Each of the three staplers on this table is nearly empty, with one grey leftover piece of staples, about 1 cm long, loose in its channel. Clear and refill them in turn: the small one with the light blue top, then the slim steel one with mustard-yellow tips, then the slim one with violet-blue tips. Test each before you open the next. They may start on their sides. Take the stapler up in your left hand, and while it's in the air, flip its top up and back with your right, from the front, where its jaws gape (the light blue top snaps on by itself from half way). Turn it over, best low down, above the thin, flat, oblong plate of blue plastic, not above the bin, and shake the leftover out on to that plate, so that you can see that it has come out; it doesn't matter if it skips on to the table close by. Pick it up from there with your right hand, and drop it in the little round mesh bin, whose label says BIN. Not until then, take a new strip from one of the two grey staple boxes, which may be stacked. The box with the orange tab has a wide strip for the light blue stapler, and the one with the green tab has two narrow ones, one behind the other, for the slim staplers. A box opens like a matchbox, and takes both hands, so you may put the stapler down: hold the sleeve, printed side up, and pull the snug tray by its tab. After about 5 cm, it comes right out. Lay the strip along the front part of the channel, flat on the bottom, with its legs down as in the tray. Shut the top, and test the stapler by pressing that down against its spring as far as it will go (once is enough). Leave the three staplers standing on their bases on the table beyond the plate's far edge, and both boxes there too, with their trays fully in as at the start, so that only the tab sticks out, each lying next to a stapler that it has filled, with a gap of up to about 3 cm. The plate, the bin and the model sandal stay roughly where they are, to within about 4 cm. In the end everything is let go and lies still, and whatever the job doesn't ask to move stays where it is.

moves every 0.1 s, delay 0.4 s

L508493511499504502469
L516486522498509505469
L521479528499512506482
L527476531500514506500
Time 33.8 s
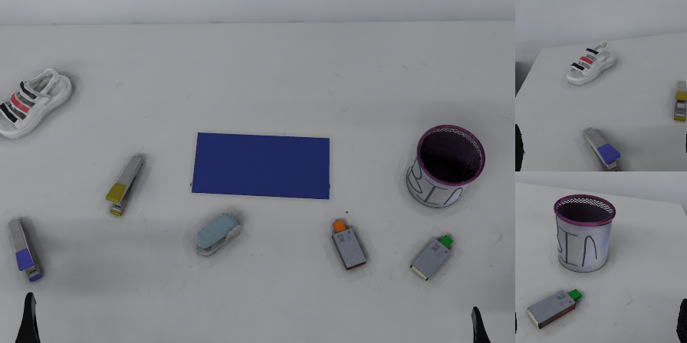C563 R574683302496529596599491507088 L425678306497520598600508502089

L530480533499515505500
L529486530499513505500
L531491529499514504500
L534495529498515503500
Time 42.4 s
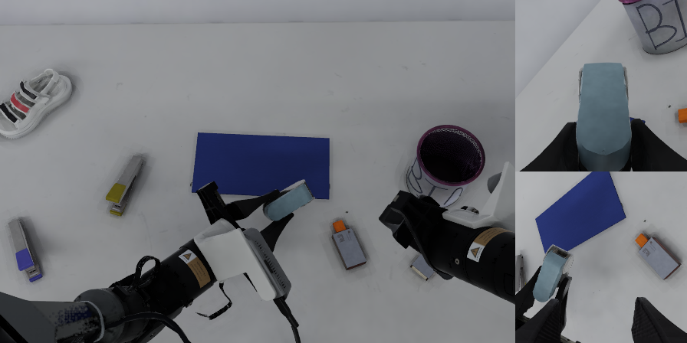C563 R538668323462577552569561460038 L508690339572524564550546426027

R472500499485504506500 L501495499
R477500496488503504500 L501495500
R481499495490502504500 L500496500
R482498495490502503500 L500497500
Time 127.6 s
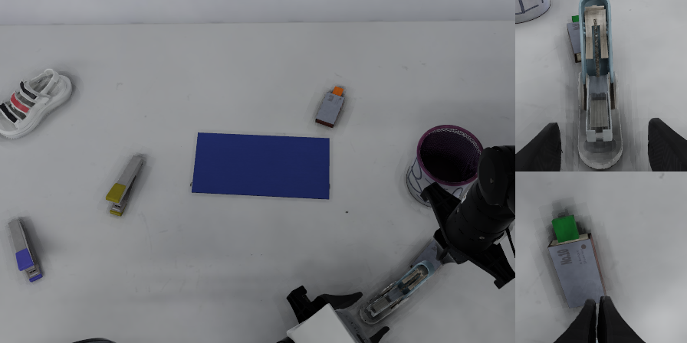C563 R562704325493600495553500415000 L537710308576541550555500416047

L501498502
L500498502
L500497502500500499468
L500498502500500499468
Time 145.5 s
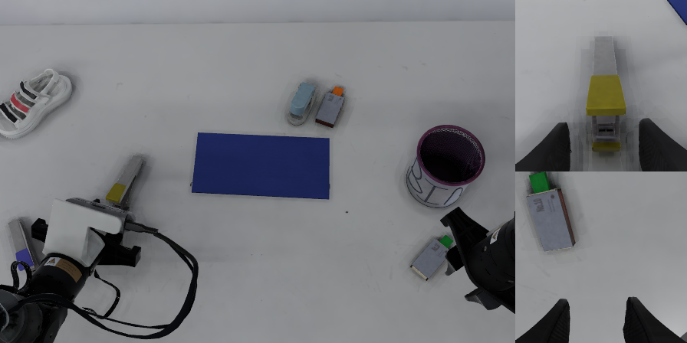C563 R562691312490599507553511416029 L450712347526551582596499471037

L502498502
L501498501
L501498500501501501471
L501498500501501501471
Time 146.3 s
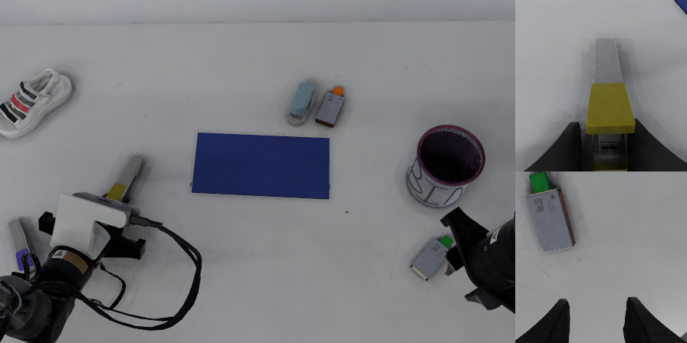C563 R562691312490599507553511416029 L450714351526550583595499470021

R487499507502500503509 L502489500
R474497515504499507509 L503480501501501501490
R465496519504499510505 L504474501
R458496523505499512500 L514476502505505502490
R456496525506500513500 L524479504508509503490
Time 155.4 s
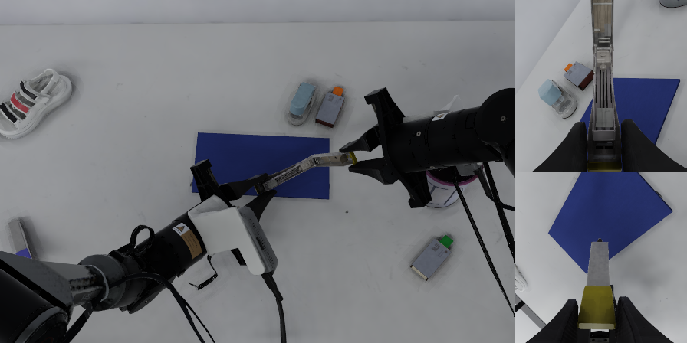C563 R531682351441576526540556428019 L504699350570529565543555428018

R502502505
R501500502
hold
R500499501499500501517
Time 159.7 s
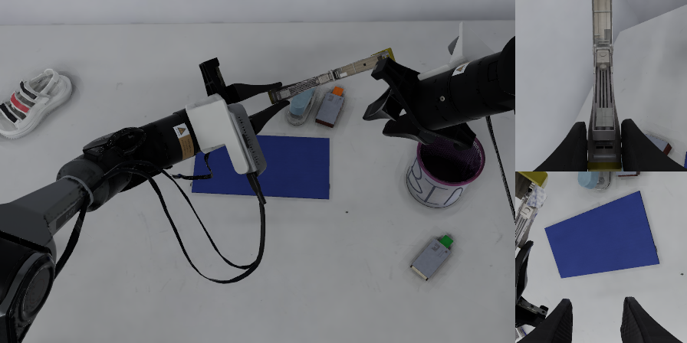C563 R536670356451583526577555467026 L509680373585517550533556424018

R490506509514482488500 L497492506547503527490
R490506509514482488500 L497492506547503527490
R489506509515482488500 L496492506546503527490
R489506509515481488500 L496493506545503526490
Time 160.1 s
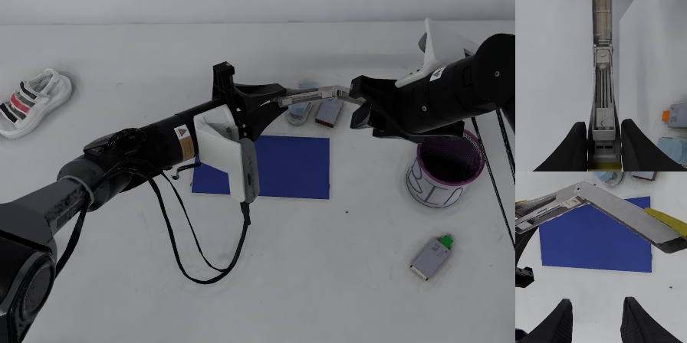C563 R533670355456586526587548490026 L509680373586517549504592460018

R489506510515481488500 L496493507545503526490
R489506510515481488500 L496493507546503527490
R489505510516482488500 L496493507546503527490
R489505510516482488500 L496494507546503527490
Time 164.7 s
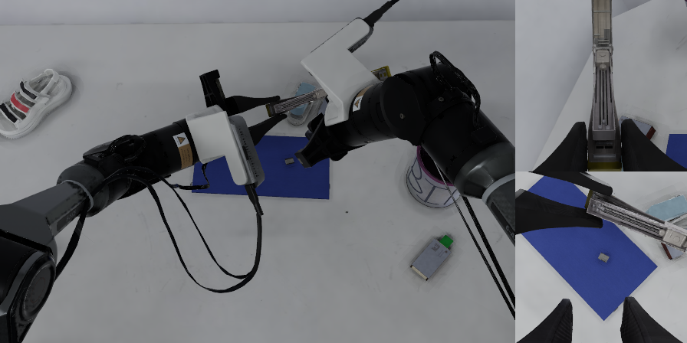C563 R520675356469588535576500566026 L508685370585522548533550420018

R495499508495510497500 L512520464491501502490
R497498506496509498500 L511517470493502502490
R498501506496510497500 L511516469493502502490
R499504506495510497500 L511517466492502502490
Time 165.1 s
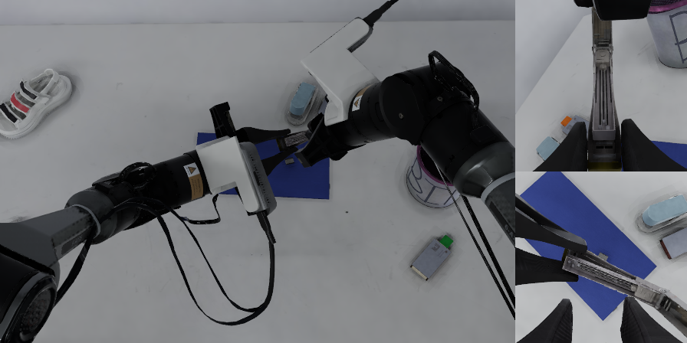C563 R520675357470589535576500565026 L511689359585527546534539415018

R499506507495511496500 L513520461491502502490
R501504505496509496500 L511517469493502502490
R499511507497509497500 L511517469493502502490
R498518509498509498500 L511517466492502502490
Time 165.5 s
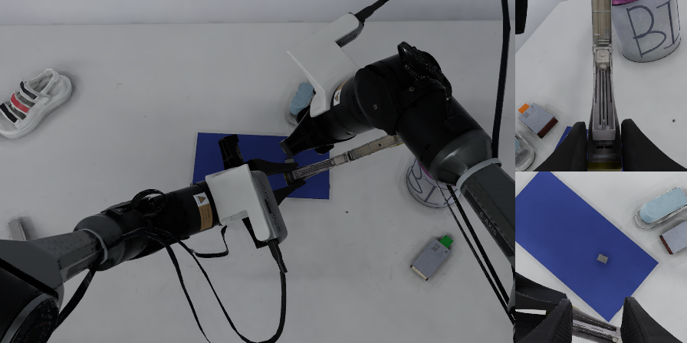C563 R518676358476591533582501557026 L514693349584533543533531411018

R496524511498510498500 L513520460491503502490
R497517510499507499500 L510516469494503502490
R498518509499507499500 L510516468494503502490
R498520509499507499500 L511517465493502502490
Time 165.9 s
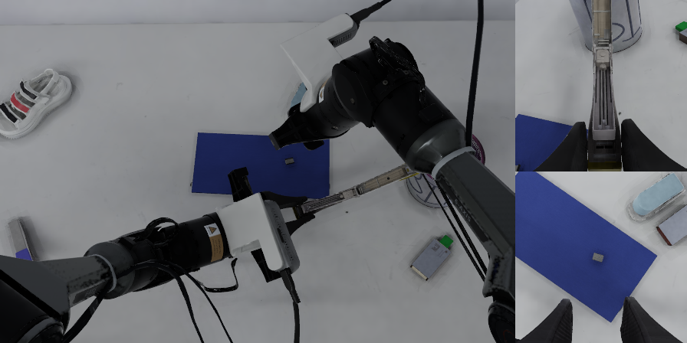C563 R517680360482594530587501549026 L517698339583538540534523409018

R497526509499508498500 L514520458491503502490
R499517507500506498500 L510516469494503502490
R498519507500506498500 L510516469493503502490
R498519507499506499500 L511516468493503502490
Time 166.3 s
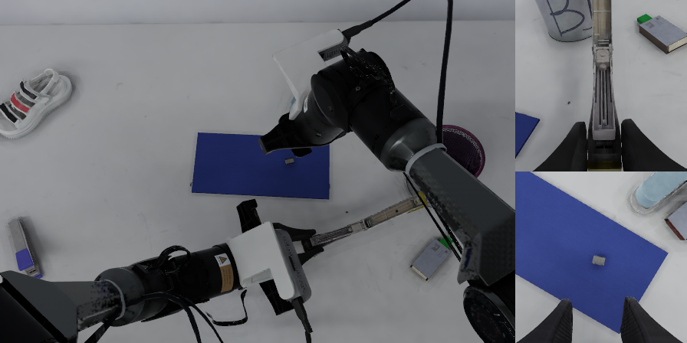C563 R515690362486595527591501542026 L519702329582543537534515407018

R497522508499506499500 L511517466493502502490
R498518507499506499500 L510516469494503502490
R499507506500504499500 L508517476496503501490
R500498505 L506519482498503501490
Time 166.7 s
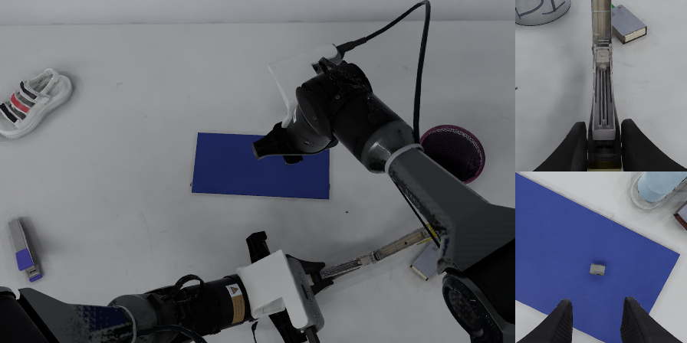C563 R514699363490596525593500536026 L522706319582547533535507406018

R501492504 L505518487499504501490
R502491503 L504517491501504501490
R502491503 L504516493502505501490
R502491503 L504516493502505501490
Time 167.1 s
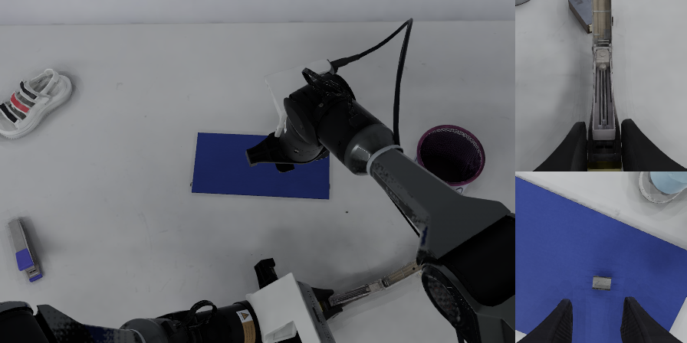C563 R513708364492597522595501532026 L524709311581550531536500407018

R502491503 L504514493502505501490
R502493502 L504510494502505501490
R501494500 L505507495503505500490
R501495499 L505505495503505500490
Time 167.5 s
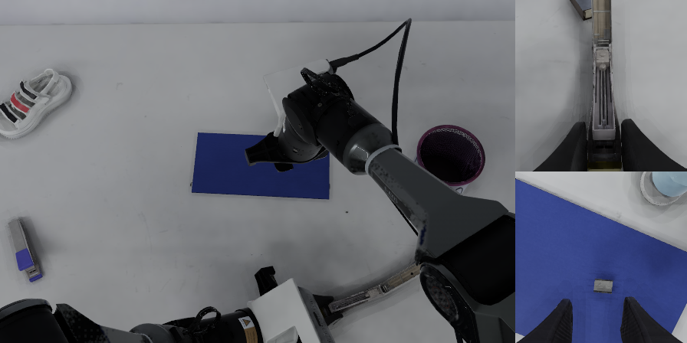C563 R513708364492597523595501531026 L525712310581550531538497407018

R501496499 L506504496503504500490
R501497500 L506503496503504500490
R500498500 L507502497503505500490
L507502496503505500490
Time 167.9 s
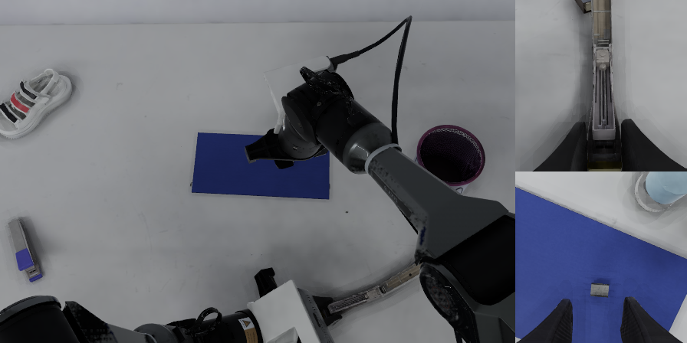C563 R513707365492597524595500531026 L525713310580550532538497408018

L507502496503505500490
L506503495503506500490
L506503495503506500490
L506503496503505500490
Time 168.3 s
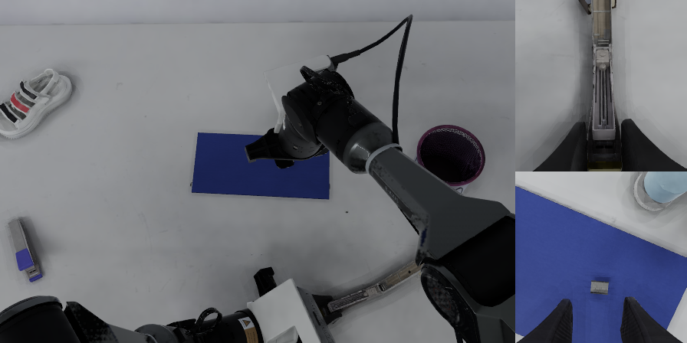C563 R513706365493597524595500531026 L525713311580550533540497408018

L506502496503505500490
L504501497502504500490
L502501498
hold
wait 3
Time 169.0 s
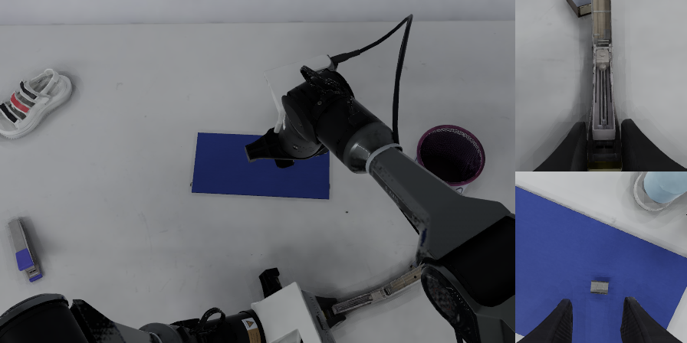C563 R513706365492597524595500531026 L526714310582549531536499407018

R500508503500503501500
R499516505500507501500
R499521507500507501500
R499525507500506500500
R499524506
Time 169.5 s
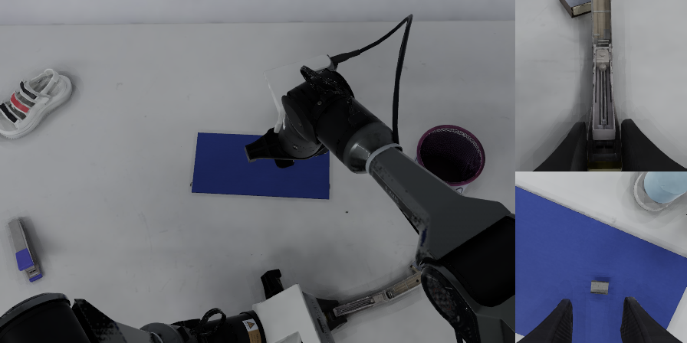C563 R513706365492597524595500531026 L526714309582549530534499406018

R498521506
R498515504
R499510503
R499506502
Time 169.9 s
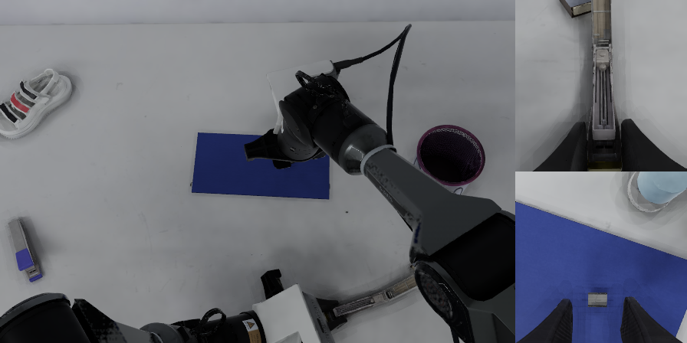C563 R513710366494597525597500524026 L526714309582549530534499406018

R499505502
R499505502500500500495
R500505502500500500495
R500505501500500500492
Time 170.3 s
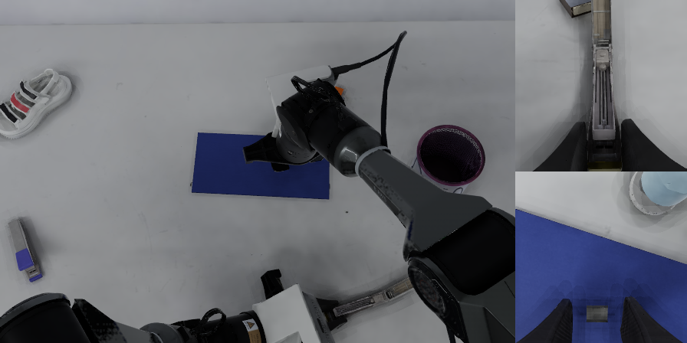C563 R513714367494597525597500523026 L526714309582549530534499406018

R500503501500500500492
R500502500500500500492
R501501500500500500493
R501500500500500500495
R501500500500500500495
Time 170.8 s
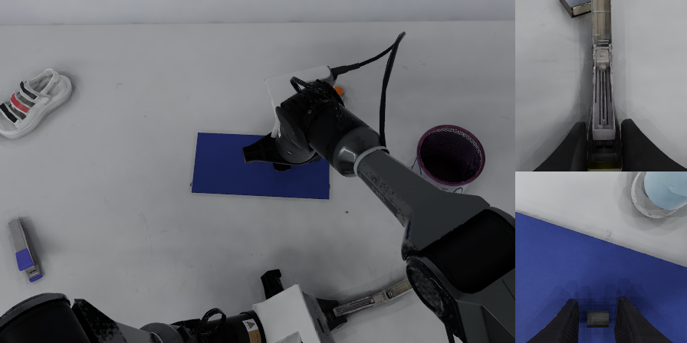C563 R513715368494597525597500523017 L526714309582549530534499406018

R501501499500500500495
R501501499500500500495
R501493498500500500506
R502485497
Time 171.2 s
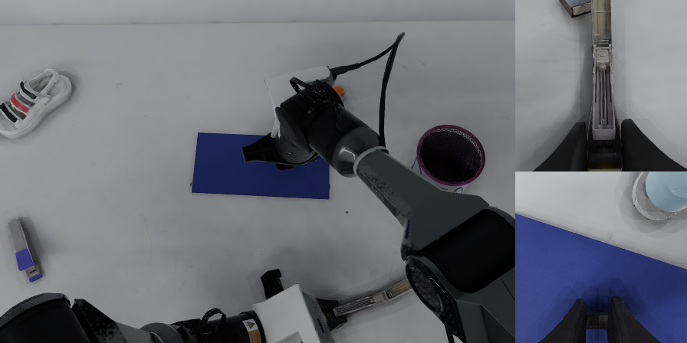C563 R512715368494597525597500523011 L526714309582549530534499406018

R502478497
R502472496
R501477498
R500484499
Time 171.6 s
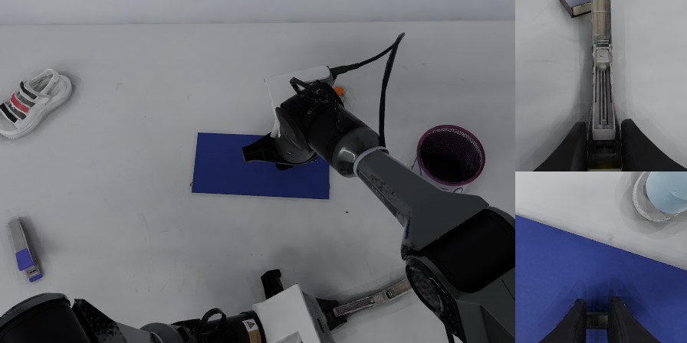C563 R512715368494597525597500523011 L526714309582549530534499406018

R500490499
R500493499
R500493499
R499494500
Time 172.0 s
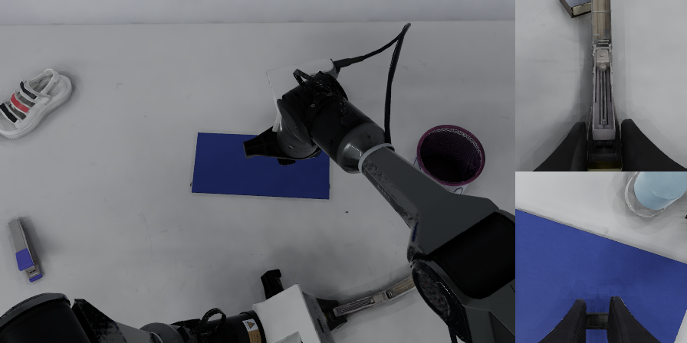C563 R513709367494597525597500523011 L526714309582549530534499406018

R499496500
R499498500
hold
hold
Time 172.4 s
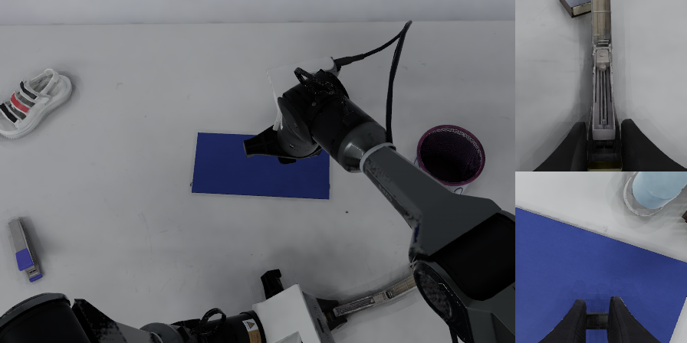C563 R513708367494597525597500523011 L526714309582549530535499406018

hold
R511490498500502500500 L500500500500500500517
R523481496501505500500 L500500500500500500517
R529477495501506500500 L500500500500500500513
R535477495501508500500
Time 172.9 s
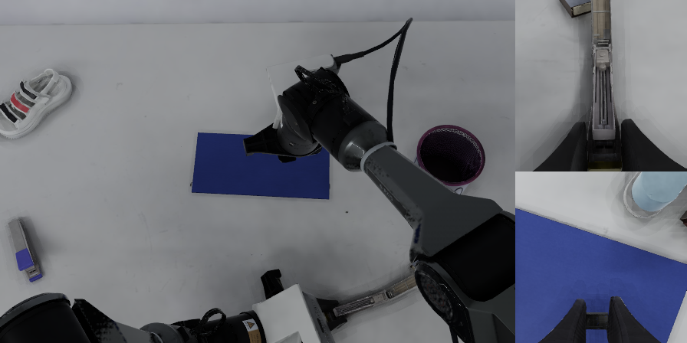C563 R513707367494597525597500523011 L526714309582549530535499406018

R537479494501509499500
R535482494500508499500
R536483494501508498500 L497496498
R538483494501508498500 L493491497
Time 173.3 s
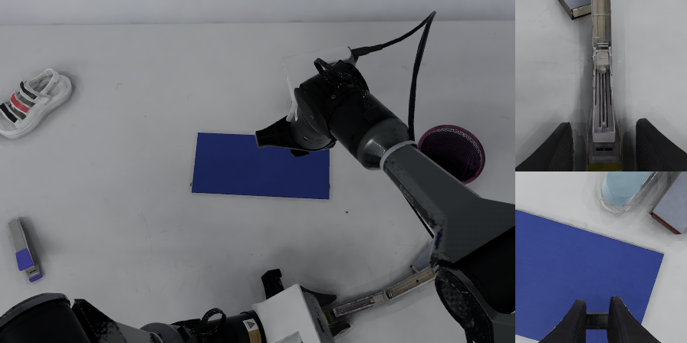C563 R518700366494596528598501520011 L527714309582549530534499406034

R537485495500508498500 L491489496
R540491496501509498500 L487491494
R544498496501510498500 L485492494499500503500
R542504496501510498500 L485494495499500503500
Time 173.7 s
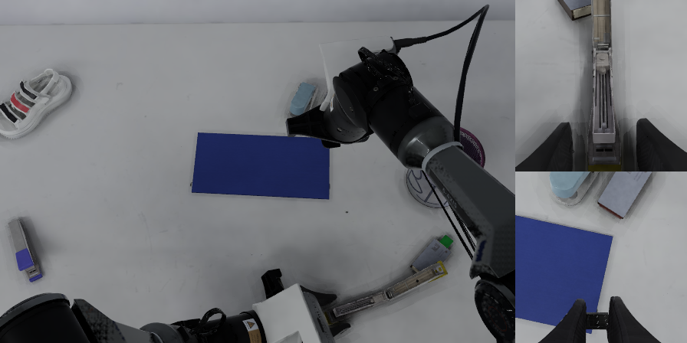C563 R528691364495595530599501512011 L527713309582548530535499406034

R543510498502510499500 L489498496499500503500
R542514499503510499500 L492503497499500503500
R540516500503509499500 L493506497499500503500
R528515501502506499500 L493507498499500503500
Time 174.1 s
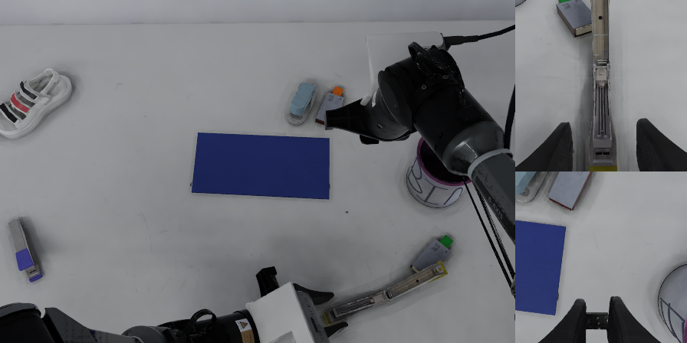C563 R540685362499595532600500503011 L525707309583547530534499406034

R524513501502505499500 L494506498
R521512500501505499500 L495505499
R522512500501505499500 L497503499
R520512500501504499500 L499501499
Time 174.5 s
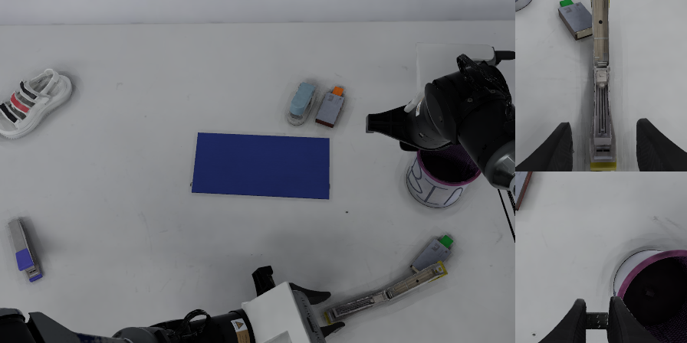C563 R553686360502594534600500493011 L524706308583547530534499406034

R517512500501504499500 L500501500
R514511501500503499500
R513511501
R512511501500503499500
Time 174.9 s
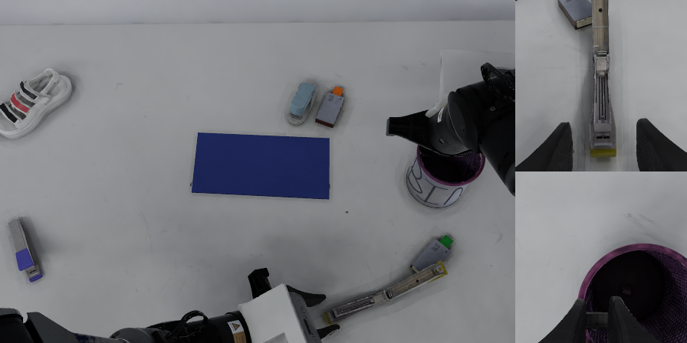C563 R559687359503593536599501489011 L522707308582549530534499406034

R512512501
R510512502
R508511503
R505511503
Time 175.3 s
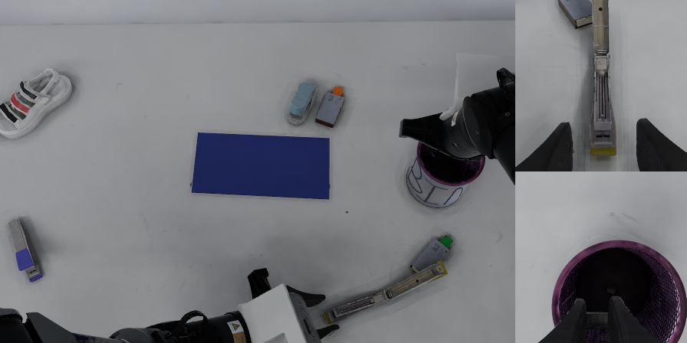C563 R563687358504593537599501486011 L522707308582549530534499406034

R504511502
R503511502
R503511503
R503509503
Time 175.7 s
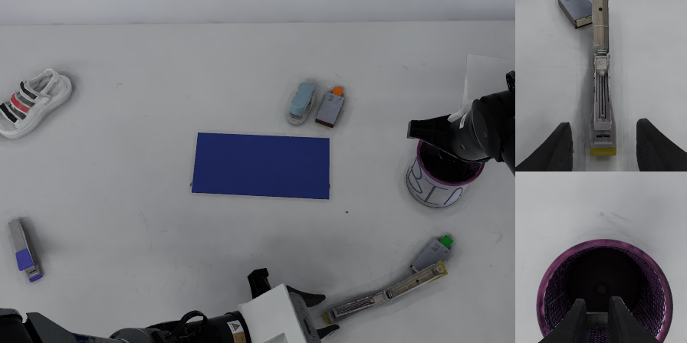C563 R565687357505593537599501484011 L522708308582549530534499406034

R502508502
R501507500
R501504500
hold
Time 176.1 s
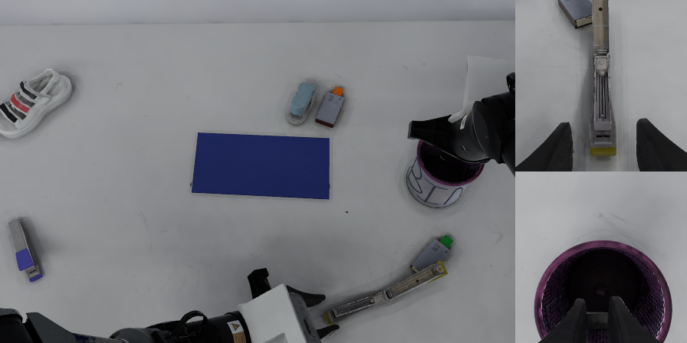C563 R565688358505592538599501484011 L522708308582549530534499406034

hold
hold
hold
R500500500500501500515 L513496506500495500525
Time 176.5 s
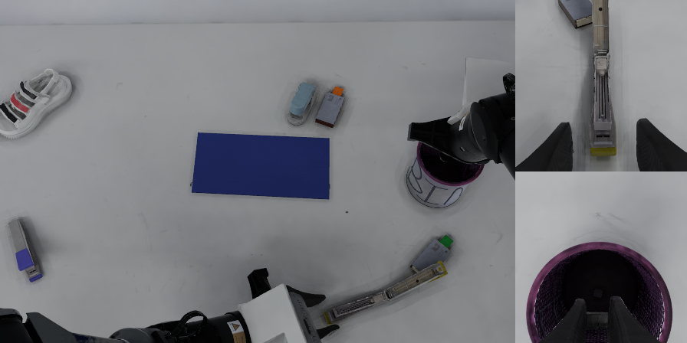C563 R566690358506593537599500484011 L522708308582549530534499406034

R500500500500501500515 L527492512500491500525
R500500500500501500510 L537490517500488501513
L527493512499491501500
L526491511499491500500
L529487511500491499500
